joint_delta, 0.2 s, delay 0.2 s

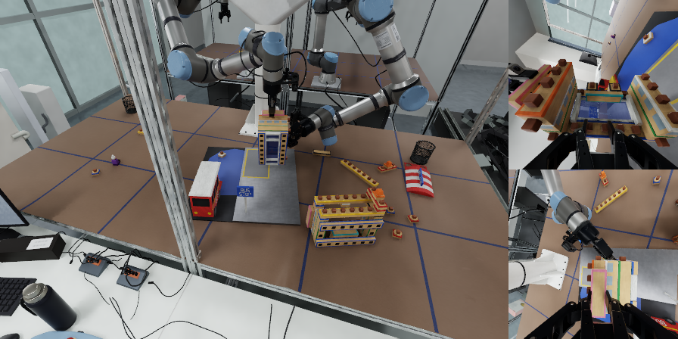R joints 36 -6 69 -125 126 -47, 434 139 333, -26 -4 -96, 94 24 -26, 31. L joints -14 -101 -93 -188 -46 54, 444 203 195, 82 -54 -18, -25 -6 -97, 45. Camera 1442 365 842, -75 -23 -62, -29 96 0

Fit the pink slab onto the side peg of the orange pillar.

R498497500504499503469 L500500500500500500460
